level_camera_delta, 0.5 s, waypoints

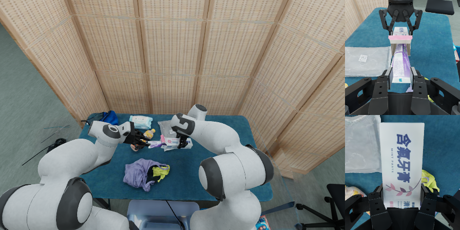R 50 963 601, -34 94 -8, 22 0 -98, 55. L -140 882 555, 76 63 16, 21 0 -98, 30. Camera 1146, 1 75 66, 100 -1 0

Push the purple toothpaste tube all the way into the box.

R500500500500500500460 L496534501506500474470
